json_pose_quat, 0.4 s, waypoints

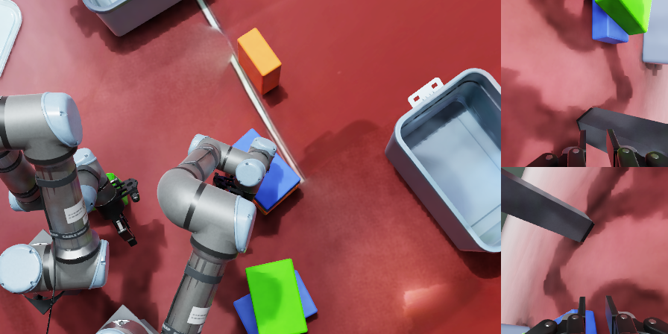R 406 -120 176, -84 -22 -50, 32 53 -79, 24. L 212 59 257, -24 -70 -67, -23 -63 74, 24. Camera 329 -302 2411, 13 11 -99, 67 -74 0
{"right": {"position": [0.406, -0.120, 0.176], "rotation": [0.386, -0.365, -0.784, 0.322], "gripper": 0.024}, "left": {"position": [0.212, 0.059, 0.257], "rotation": [0.398, 0.901, -0.157, -0.064], "gripper": 0.024}}

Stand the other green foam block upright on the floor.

{"right": {"position": [0.442, -0.278, 0.200], "rotation": [0.379, -0.365, -0.808, 0.264]}, "left": {"position": [0.269, -0.134, 0.227], "rotation": [0.400, 0.903, -0.154, 0.012]}}
